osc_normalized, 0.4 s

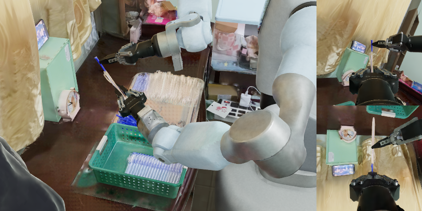R 566 161 319, 93 23 -29, -21 97 10, 3. L 522 168 240, 73 -68 4, -65 -66 38, 9. Camera 183 1083 954, 17 -76 -63, -98 -22 0

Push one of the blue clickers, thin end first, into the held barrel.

[-0.024, -0.006, -0.046, 0.002, 0.006, 0.000, 1.00, 0.000, 0.000, 0.000, 0.003, -0.001, -0.002, 1.00]
